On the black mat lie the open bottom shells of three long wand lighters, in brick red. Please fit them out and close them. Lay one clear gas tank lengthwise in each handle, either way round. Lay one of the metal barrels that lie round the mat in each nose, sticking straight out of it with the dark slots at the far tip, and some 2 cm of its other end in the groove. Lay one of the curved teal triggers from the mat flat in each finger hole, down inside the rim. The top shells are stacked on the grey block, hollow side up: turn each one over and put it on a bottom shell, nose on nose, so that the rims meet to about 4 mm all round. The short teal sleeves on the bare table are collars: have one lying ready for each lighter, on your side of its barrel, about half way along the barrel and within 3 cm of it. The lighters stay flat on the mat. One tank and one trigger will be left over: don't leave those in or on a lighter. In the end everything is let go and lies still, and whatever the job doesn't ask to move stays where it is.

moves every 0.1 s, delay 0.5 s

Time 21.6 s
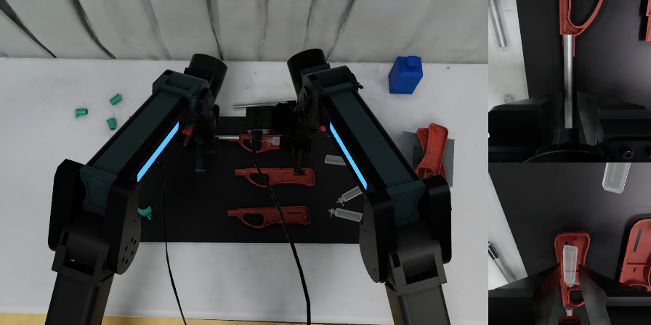C569 R511711336476596512491510401020 L469714338503598518496518402017

R456468494501504510500 L430487512504495502512
R434474491501506516522 L429495514505496502507
R425481492501508518522 L430498515505496502500
R423490494501510519512 L431500517505497502500
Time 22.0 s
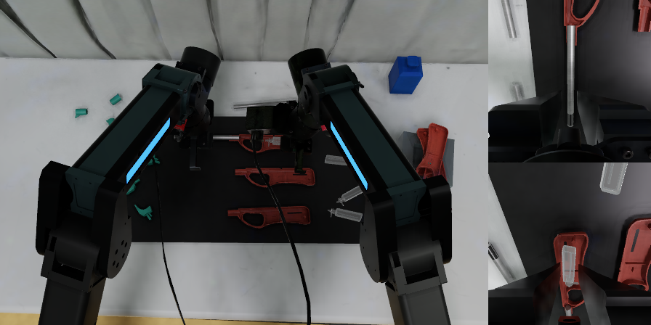C569 R511710335476597511491509401020 L464707338503598519497519402017

R424492495501510519500 L432503517505497502500
R424494496502510519500 L439510516504497502500
R424497497502510519500 L446514515504498501500
R431505497501509517500 L468513512
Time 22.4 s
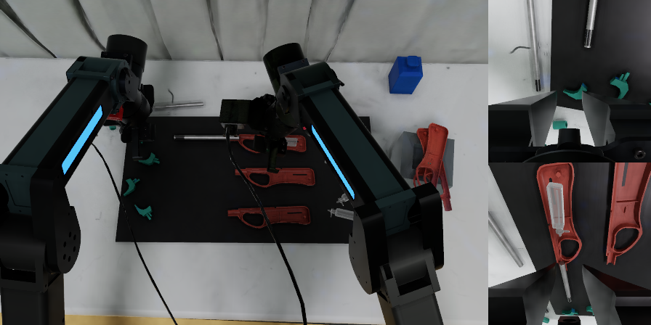C569 R494702332465593513485508401034 L437703342500597523506523403028

R439510498501508515500 L485511509
R461509501501506510500 L496506505
R479506504501504506500 L503503503
R493501506501503503500 L502501502
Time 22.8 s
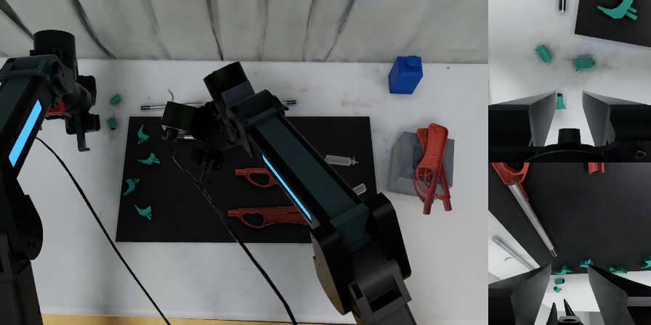C569 R465701329446582518474504404041 L411705348496596529512529405028

R497499505502502502500 L502501501
R498497504 L501502501
R498498503 L501502501
R498497503
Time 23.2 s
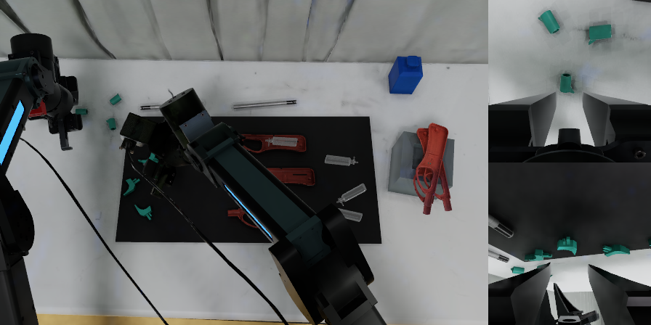C569 R445707326436573522467499406041 L404708350496595530512531406028

R499497503
R499498502
hold
R500498501
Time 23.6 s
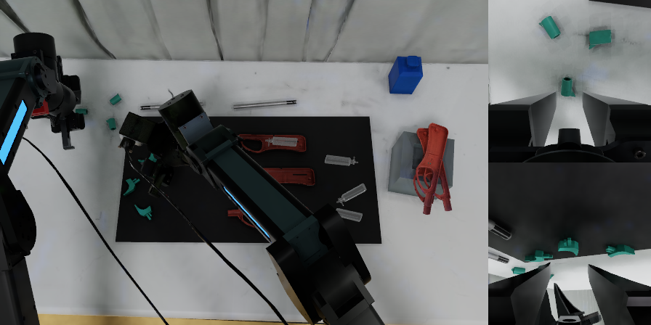C569 R444708326435573523466499406041 L404708351496595531512531406028

hold
hold
R500498501
R500498501
